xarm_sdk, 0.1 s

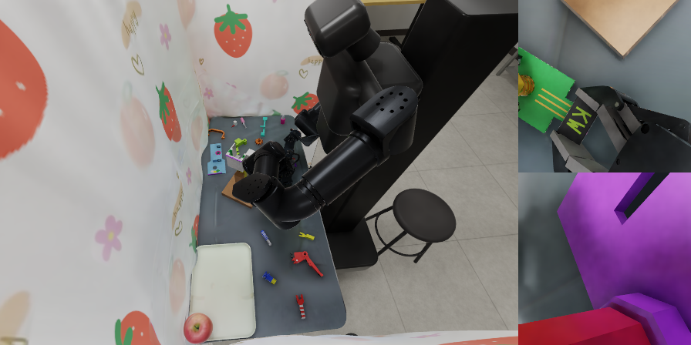R 169 19 21, 24 65 -72, -94 35 0, 38. L 191 79 64, 0 0 -100, -98 -17 0, 28. Camera 323 575 956, -5 -56 -83, -100 10 0
right.set_servo_cartesian([168.7, 19.1, 21.1, -179.8, 44.1, -110.1])
right.set_gripper_position(301)
left.set_servo_cartesian([190.7, 79.5, 63.6, 179.9, 0.0, -80.0])
left.set_gripper_position(221)

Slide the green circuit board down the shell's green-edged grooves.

right.set_servo_cartesian([168.9, 19.3, 21.0, -179.8, 44.0, -110.1])
right.set_gripper_position(0)
left.set_servo_cartesian([190.4, 79.6, 58.6, 179.8, 0.0, -79.9])
left.set_gripper_position(0)
